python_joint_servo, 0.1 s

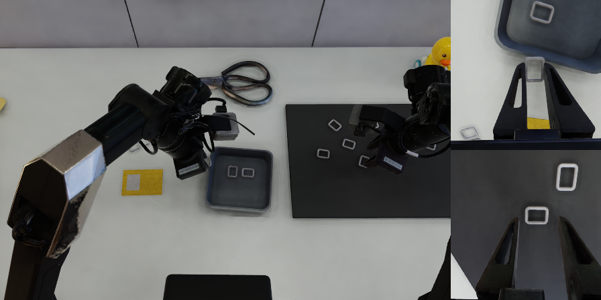R joints -1 120 -89 54 20 -71, 361 -282 47, 10 33 -94, 94 -34 -1, 36. L joints -35 127 -108 54 -16 40, 336 42 59, 7 -37 -93, -98 -22 1, 18. Camera -14 -11 855, 42 1 -91, 2 -100 0
right.servo_j([-0.020, 2.093, -1.551, 0.939, 0.351, -1.243])
right.gripper.move(0.036)
left.servo_j([-0.610, 2.224, -1.880, 0.941, -0.285, 0.694])
left.gripper.move(0.018)

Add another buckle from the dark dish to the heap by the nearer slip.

right.gripper.move(0.037)
left.servo_j([-0.452, 2.141, -1.674, 0.799, -0.267, 0.649])
left.gripper.move(0.000)
